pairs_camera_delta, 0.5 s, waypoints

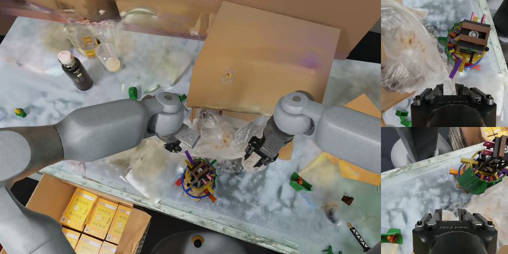R 192 114 960, -20 49 85, -80 -58 15, 32. L -25 62 984, 15 30 94, -54 82 -18, 25. Camera 1158, 0 -34 -94

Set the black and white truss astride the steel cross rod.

R: position x=+169 y=+82 z=-16 rotation rx=+9.1 ry=-1.5 rz=-29.9 grip=+1 | L: position x=-26 y=-16 z=+45 rotation rx=-0.3 ry=-2.0 rz=-33.4 grip=-1
